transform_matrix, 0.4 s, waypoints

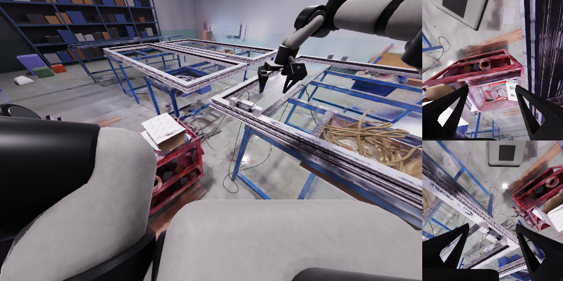R 523 -177 470, 1 0 -100, 0 100 0, 89. L 285 480 263, 3 2 -100, -47 88 0, 89. Base. Camera 65 61 664, 70 0 -72, 0 -100 0
right matrix: -1.000 -0.001 0.011 0.523 -0.001 1.000 0.005 -0.177 -0.011 0.005 -1.000 0.470; gripper: 0.089
left matrix: -0.884 -0.466 0.031 0.285 -0.465 0.885 0.021 0.480 -0.037 0.004 -0.999 0.263; gripper: 0.089
base: 0.000 0.000 0.000

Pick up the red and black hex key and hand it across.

right matrix: -1.000 -0.002 0.011 0.523 -0.001 1.000 0.005 -0.177 -0.011 0.005 -1.000 0.470
left matrix: -0.885 -0.465 0.031 0.285 -0.465 0.885 0.020 0.480 -0.037 0.004 -0.999 0.263
base: 0.019 0.007 -0.004
